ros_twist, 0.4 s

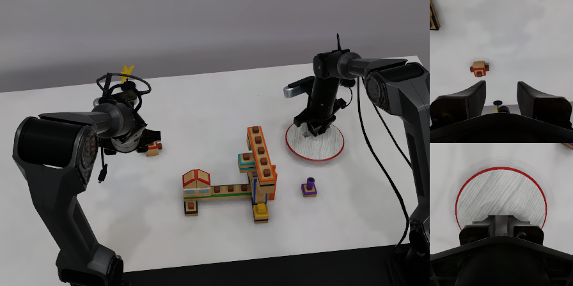R 436 -210 54, 0 0 -100, -38 93 0, 17. L 331 257 172, 52 8 -85, -5 100 6, 39. Camera -489 151 1047, 68 -7 -73, -11 -99 0

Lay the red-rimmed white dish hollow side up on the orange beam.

right_twist: {linear: {x: 0.000, y: 0.001, z: 0.007}, angular: {x: 0.01, y: 0.00, z: 0.00}}
right_gripper: {position: 0.027}
left_twist: {linear: {x: 0.000, y: 0.000, z: 0.000}, angular: {x: 0.00, y: 0.00, z: 0.00}}
left_gripper: {position: 0.037}
